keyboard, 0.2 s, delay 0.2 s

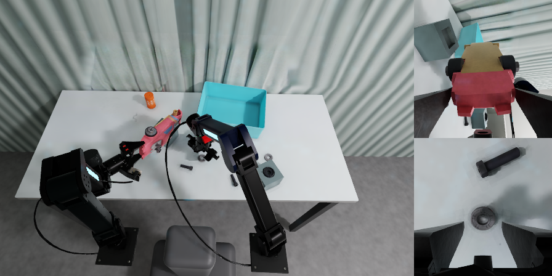R 0 970 532, -1 100 1, -74 -1 67, 53. L -235 812 469, 72 17 68, 24 -97 -2, 91. Camera 1003, 2 84 54, 100 -2 0

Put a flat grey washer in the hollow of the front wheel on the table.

R> a1 f5 L> x38
